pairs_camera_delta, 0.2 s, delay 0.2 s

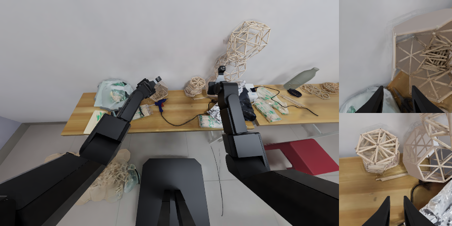R 258 -151 574, 5 -28 96, 100 3 -5, 16. L -140 -186 656, -2 -41 91, 58 74 35, 35. Base. Camera 659, 0 -50 -87

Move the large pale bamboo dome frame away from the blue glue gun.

R: position x=+1 y=+1 z=+0 rotation rx=-0.1 ry=-0.3 rz=+0.2 grip=+1 | L: position x=+2 y=-4 z=+3 rotation rx=-0.2 ry=-1.3 rz=+2.1 grip=+1 | base forward=+0 left=+0 turn_left=+0.0
